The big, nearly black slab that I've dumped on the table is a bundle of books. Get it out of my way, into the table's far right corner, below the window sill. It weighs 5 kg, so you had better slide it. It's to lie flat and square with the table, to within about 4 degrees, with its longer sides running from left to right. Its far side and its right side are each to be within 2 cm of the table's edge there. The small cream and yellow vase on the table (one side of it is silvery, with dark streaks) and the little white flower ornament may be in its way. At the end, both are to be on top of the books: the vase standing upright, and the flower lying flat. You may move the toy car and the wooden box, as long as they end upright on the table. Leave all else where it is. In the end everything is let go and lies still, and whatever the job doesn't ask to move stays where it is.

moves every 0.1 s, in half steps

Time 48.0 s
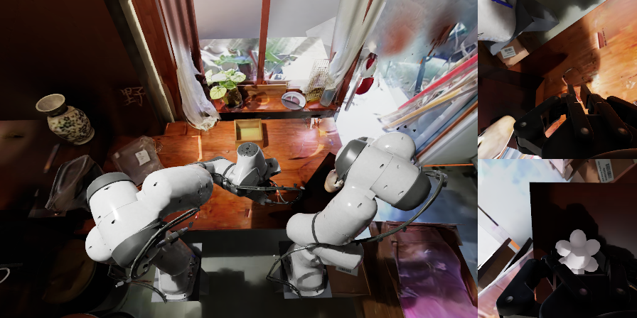C558 R649780391500600498438499422064e589637326 L531754363525597498418522552018e438632296

R497508494 L552520502496506496500
R497504494 L531510506499504496500
R497504494 L520504506
R497504494 L515500505
R497504494 L514500503
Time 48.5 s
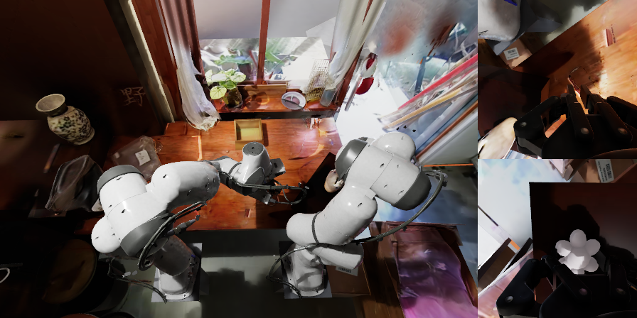C558 R649780391500600498438499422064e589637326 L535756364526597496419524553018e441633301

R496504496 L513502502
R497504494 L508504500
R497504494 L506504500
R497504494
R497504494
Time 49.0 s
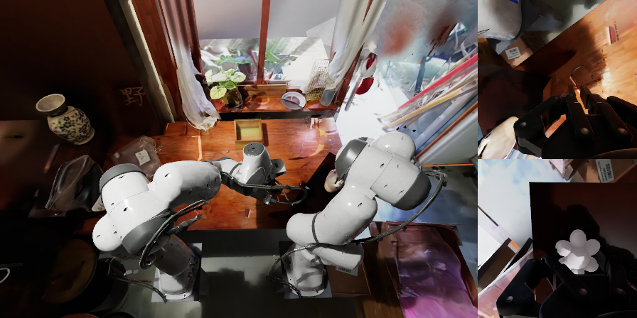C558 R649780391500600498438499422064e589637326 L536756364527596496419525554018e442633302

R496504496
R497504494
R497504494
R497504494
R496504496
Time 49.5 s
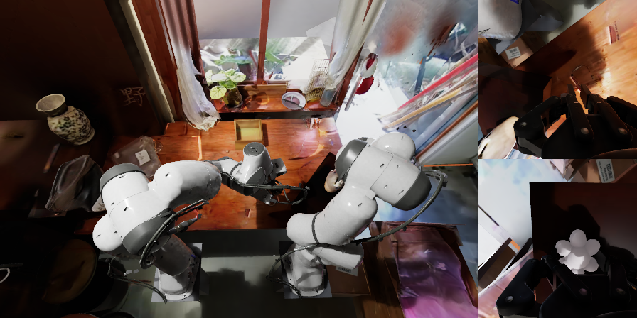C558 R649780391501600499438500422064e589637326 L536756364527596496419525554018e442633302

R496504496
R496504496501502501519
R496504496501502501519
R496504496501502501519
R496502499501500501512
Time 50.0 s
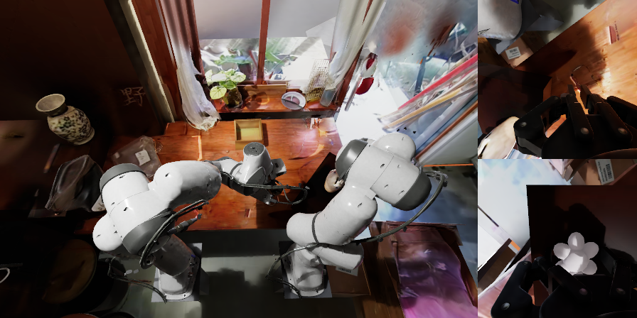C558 R649781390501600499437499422081e589637326 L536756364527596496419525554018e442633302

R496498504
R496496507
R497494506
R499494504
R500494503
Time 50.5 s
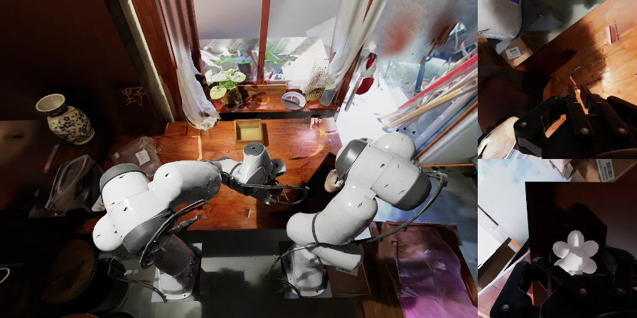C558 R648781390500600499438500422083e589637326 L536756364527596496419525554018e443633302

R501494501
R501494501
R501494501
R511456492499500504493 L529516486497502500500
R520420483496500507493 L563532473496506499500
R540424461490500513478 L591550462493508498500
R559444443484500515483 L613562458490508498500
R571474429480500519469 L620572460489506497494
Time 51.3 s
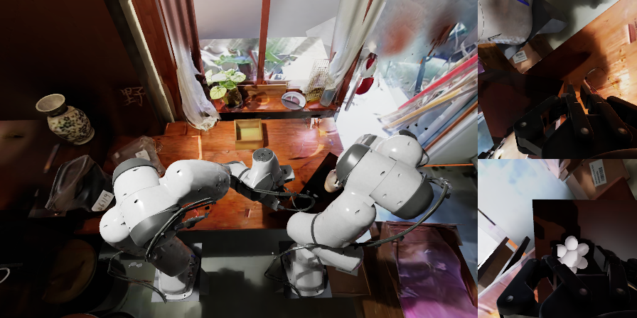C558 R654770386495600496438494422059e588636321 L547760357528596493423527557017e448634307

R576498424476500521479 L622574466487506498494
R579512427474500522470 L611586477490506498494
R582520432473500524480 L602594488492504500500
R576540441471500522470 L578594503494502500500
R570558449473500521476 L558592511
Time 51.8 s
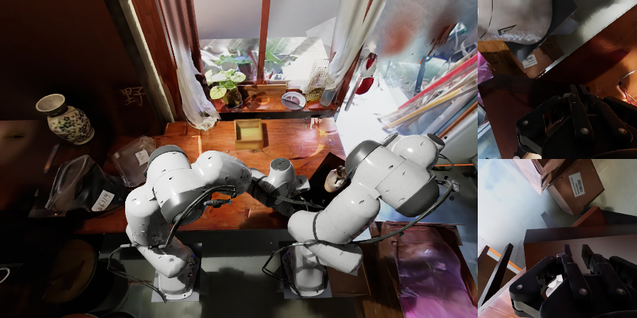C558 R666770372482597484440476424021e596639325 L563774351529595487426531560010e461641321

R549572470478498515485 L539580518
R530578485484498510495 L529568522
R514572497490500507500 L522558523
R507560502494500503500 L519552523
R507554507 L515538519
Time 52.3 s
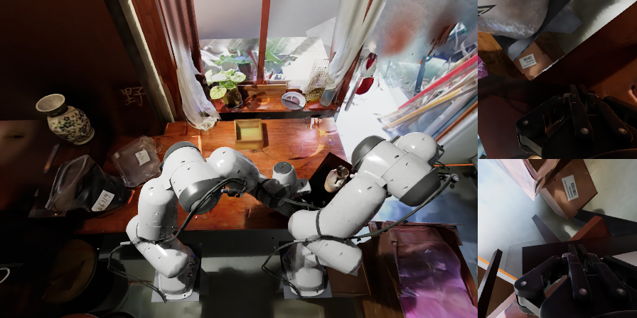C558 R669781369476595478442468425011e604645333 L567785353529595486426532559010e468647329

R505550509 L511526514
R506538506 L508516511
R506528503 L507510510
R507518502 L507508510
R507512502 L505510511
